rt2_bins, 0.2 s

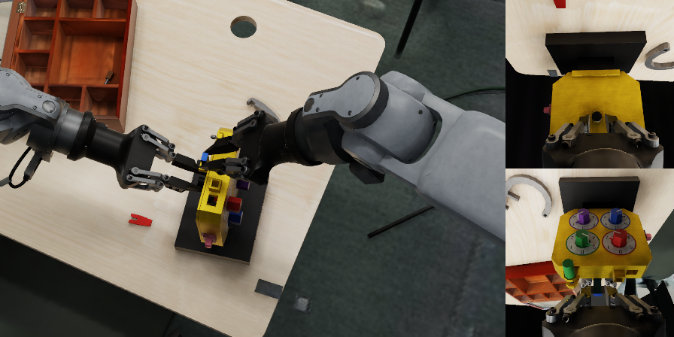R 410 231 198, -14 69 -71, -98 -20 0, 21. L 403 241 125, 17 -90 -40, 98 19 -1, 24. Camera 108 33 1015, 35 15 -92, 40 -92 0

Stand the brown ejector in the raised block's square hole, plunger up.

0 130 122 134 128 128 128 196 126 137 127 128 128 128 185
